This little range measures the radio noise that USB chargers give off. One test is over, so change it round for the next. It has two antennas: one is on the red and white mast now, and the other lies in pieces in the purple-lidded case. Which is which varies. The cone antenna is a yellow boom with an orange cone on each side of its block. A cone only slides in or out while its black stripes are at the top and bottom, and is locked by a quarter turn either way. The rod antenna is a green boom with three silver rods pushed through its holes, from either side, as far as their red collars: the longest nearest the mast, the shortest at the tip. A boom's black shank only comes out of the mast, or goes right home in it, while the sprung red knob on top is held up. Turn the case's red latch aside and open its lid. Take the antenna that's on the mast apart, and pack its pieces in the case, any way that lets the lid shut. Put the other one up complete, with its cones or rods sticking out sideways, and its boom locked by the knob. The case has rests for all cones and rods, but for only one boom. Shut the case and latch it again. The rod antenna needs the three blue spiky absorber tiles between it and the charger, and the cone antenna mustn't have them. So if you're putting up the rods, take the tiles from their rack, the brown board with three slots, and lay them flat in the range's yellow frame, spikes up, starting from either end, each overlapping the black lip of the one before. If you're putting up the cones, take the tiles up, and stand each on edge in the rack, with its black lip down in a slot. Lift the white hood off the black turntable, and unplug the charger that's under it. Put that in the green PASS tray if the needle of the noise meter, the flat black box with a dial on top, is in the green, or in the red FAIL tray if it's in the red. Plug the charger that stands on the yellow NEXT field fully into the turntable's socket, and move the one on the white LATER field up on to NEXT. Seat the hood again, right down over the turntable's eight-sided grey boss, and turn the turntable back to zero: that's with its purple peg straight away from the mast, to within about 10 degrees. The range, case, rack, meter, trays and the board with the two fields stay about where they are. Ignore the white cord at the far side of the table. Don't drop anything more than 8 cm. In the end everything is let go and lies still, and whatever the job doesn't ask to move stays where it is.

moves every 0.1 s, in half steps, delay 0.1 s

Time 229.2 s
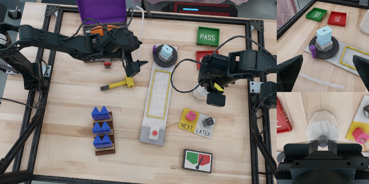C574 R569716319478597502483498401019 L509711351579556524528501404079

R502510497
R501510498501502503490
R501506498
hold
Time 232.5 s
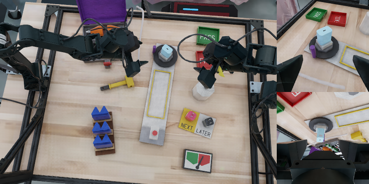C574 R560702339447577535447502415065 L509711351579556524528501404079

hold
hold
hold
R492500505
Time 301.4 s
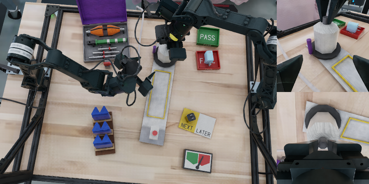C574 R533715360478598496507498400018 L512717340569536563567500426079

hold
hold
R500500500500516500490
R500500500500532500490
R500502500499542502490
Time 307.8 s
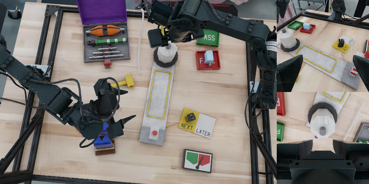C574 R536701356492597521402497478041 L496688295584546529533501405079

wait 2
L511502486
L536514452499506502500
L563528412498514503500
L573540390497518505500
L567546393500518504500
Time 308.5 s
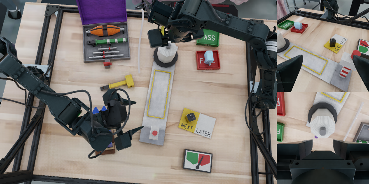C574 R536701356492597521402497478041 L505692283585548524528500404080

L546538427501512503500
L520518467
L504504493
hold
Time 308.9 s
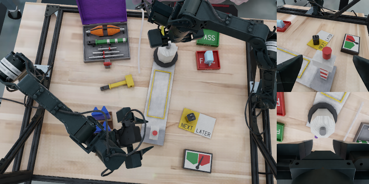C574 R536701356492597521402497478041 L512698271585549518520501402080

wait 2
R495502497500494500500
R483510490498482503500
R470518477497464505500
R457526467498448508500
R449528460500436512500
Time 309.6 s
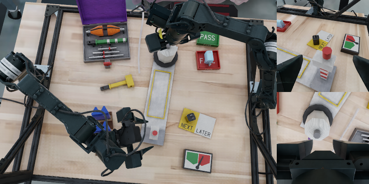C574 R532703354486597518407494463041 L512698271585549518520501402080

R447530456502432513500
R451528454503434514500
R459524456504442512500
R468516464505452510500
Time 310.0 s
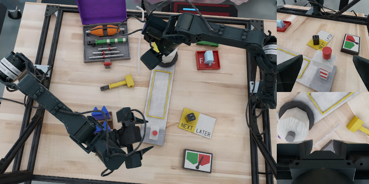C574 R521709346472596509434487426041 L512698271585549518520501402080

R480510479503470507500
R492504490501488503500
hold
hold
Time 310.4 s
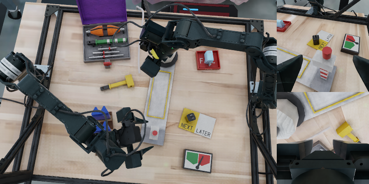C574 R517711342467594505449486415041 L512698271585549518520501402080

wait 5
R492504498501494503500
R470516491503480507500
R441532481505462510500
R420544470508448514500
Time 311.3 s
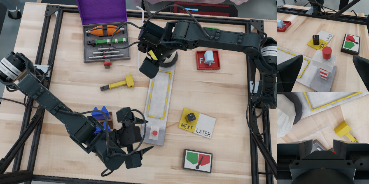C574 R513713341464593503456486411041 L512698271585549518520501402080

R407552460512438519500
R403558456515434521500
R410556455516436524500
R424552456515442521500
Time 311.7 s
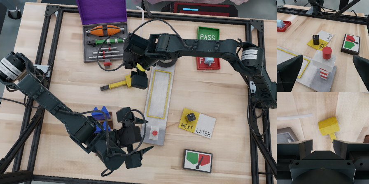C574 R494724334453588492499491400041 L512698271585549518520501402080

R441542462513454517500
R466528475507472511500
R486510489501488505500
hold
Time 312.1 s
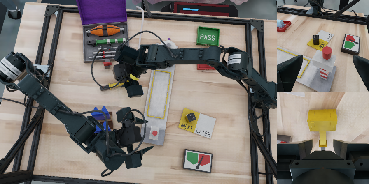C574 R484731327448584485526499404041 L512698271585549518520501402080

hold
hold
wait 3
R500500500500500500491
R500500500500500500491
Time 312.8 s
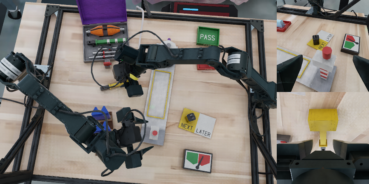C574 R483731327447583484527498404041 L512698271585549518520501402080

R500500500500500500493
hold
hold
hold
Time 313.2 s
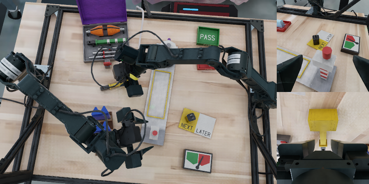C574 R483731327447583484527498404032 L512698271585549518520501402080

hold
R500506500
R498510499
R496510500
R497510498
R496508500
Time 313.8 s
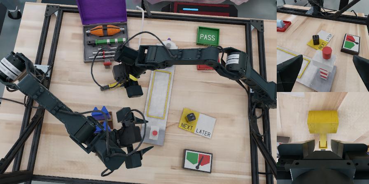C574 R483733327448584484527498404032 L512698271585549518520501402080

R498508499
R497510501
R498510499
R496510500502502501500
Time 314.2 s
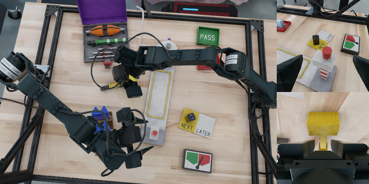C574 R483735327447584484527498404032 L512698271585549518520501402080

R497510498
R497510501
R499510502
R500508500
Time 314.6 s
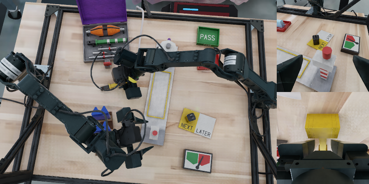C574 R482737327447583485527499404032 L512698271585549518520501402080

R500502500500500500468
R500502500500500500468
R500500500500500500481
R500500500500500500487
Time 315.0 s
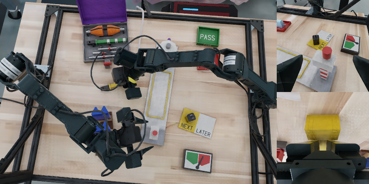C574 R482737327447583485527499404014 L512698271585549518520501402080

R500500500500500500487
R500500500500500500487
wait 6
R500470500
R501440498
R500450500
R500480500
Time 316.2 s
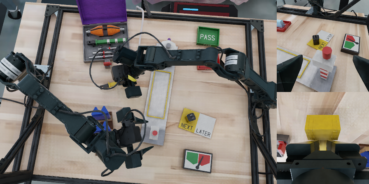C574 R482732327447584485527499404014 L512698271585549518520501402080

hold
hold
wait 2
L500500500500500500492
L500500500500500500492
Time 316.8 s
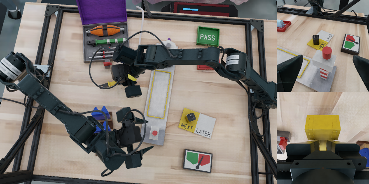C574 R482730327447583485527499404014 L512698271585549518520501402080

L500500500500500500484
L500500500500500500484
L500498500500500500484
L500500500500500500484
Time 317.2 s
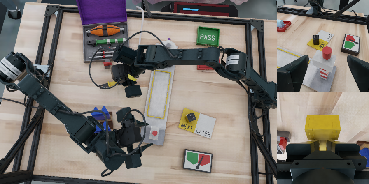C574 R482730327447583485527499404014 L512698271585549518520501402061

L499498502500500500489
L500500500500500500494
hold
hold
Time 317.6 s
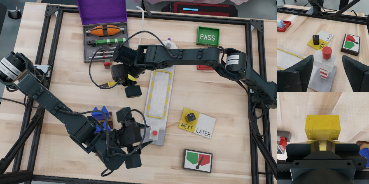C574 R482730327447583485527499404014 L512698271585549518520501402045

hold
L504502500
L508504502
L511504502
L511504502
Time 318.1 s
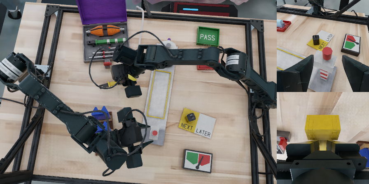C574 R482730327447583485527499404014 L513699271585549518521501402045

L510504503
L510504503
L509504501
L509504501
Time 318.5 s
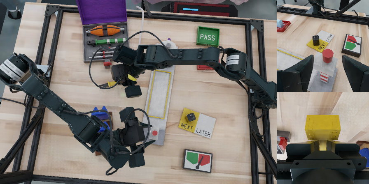C574 R482730327447583485527499404014 L515700272585550518521501402045

L509504501
L508504502
L508504502
L509504501
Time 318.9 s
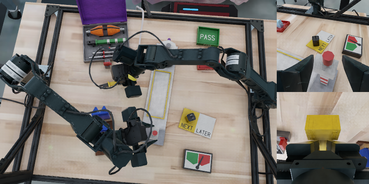C574 R482730327447583485527499404014 L516701272585550518521501402045

L509504501
L508502502
L503502502500498500492
L500500500498498499492
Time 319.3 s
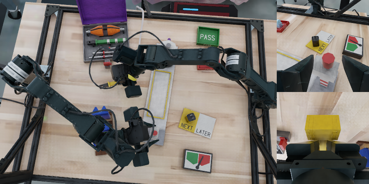C574 R482730327447583485527499404014 L518702272585550518521501402043

L500500500498500499484
L500500500500500500484
L499500502500500500484
L500500500500500500484
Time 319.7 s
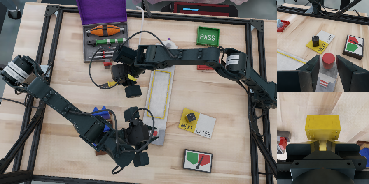C574 R482730327447583485527499404014 L518702272585550519521500402026

L500500500500500500487
L500498500500500500489
L500496500500500500493
L500498500500500500493
